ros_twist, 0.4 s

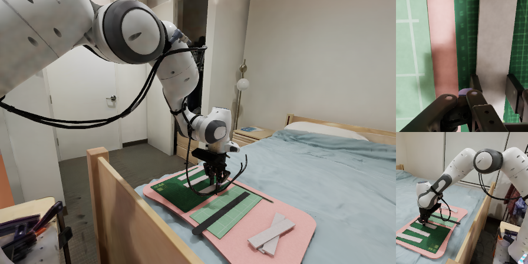R 686 41 35, 1 -1 -100, -8 100 -1, 30. Camera 156 -421 458, 64 72 -26, 76 -65 7

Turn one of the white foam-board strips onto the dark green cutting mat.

twist: {linear: {x: -0.076, y: 0.022, z: 0.098}, angular: {x: 0.00, y: 0.00, z: 0.68}}
gripper: {position: 0.000}
